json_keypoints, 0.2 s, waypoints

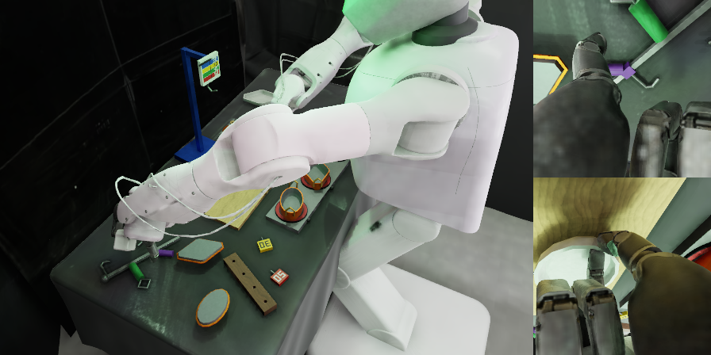R 407 -21 33, 6 6 -100, -44 -89 -8, 1, tips -37 -91 192, -37 -98 191, -24 -79 95, -4 -81 90, 15 -87 80. L 542 457 67, 13 30 -95, 89 -45 -2, 94, tips -59 47 196, -61 158 195, -25 78 98, -4 80 93, 15 85 83. Camera -16 879 870, 32 -66 -68, -90 -43 -2
{"right": {"points": [399.7, -27.5, 152.8, 411.6, -11.2, 34.0, 402.3, -30.3, 32.4], "thumb": [-36.8, -90.9, 191.6], "index": [-37.3, -98.3, 190.6], "middle": [-23.8, -79.3, 95.3], "ring": [-4.0, -81.5, 90.4], "little": [15.0, -87.0, 80.5]}, "left": {"points": [526.0, 420.9, 180.5, 592.6, 431.0, 66.0, 490.8, 482.1, 68.0], "thumb": [-59.2, 46.7, 196.4], "index": [-60.8, 158.3, 195.1], "middle": [-25.2, 78.2, 97.8], "ring": [-4.1, 80.0, 93.1], "little": [14.8, 84.7, 82.9]}}

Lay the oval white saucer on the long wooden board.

{"right": {"points": [399.8, -27.7, 149.7, 411.2, -11.7, 30.9, 402.4, -29.6, 29.3], "thumb": [-37.2, -90.2, 192.0], "index": [-37.3, -98.4, 190.7]}, "left": {"points": [526.0, 420.8, 180.5, 592.7, 430.7, 66.0, 490.8, 482.0, 68.0]}}
